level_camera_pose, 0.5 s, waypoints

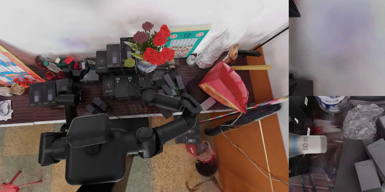R 4 1043 243, -7 98 17, 13 18 -97, 33. L -489 961 431, 6 26 96, 100 1 -6, 103. Camera 1216, 0 99 15, 100 0 0
R501761311493598517513518403033 L378740358506526596600501494103

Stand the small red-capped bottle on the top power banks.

R458745290454589504516512402015
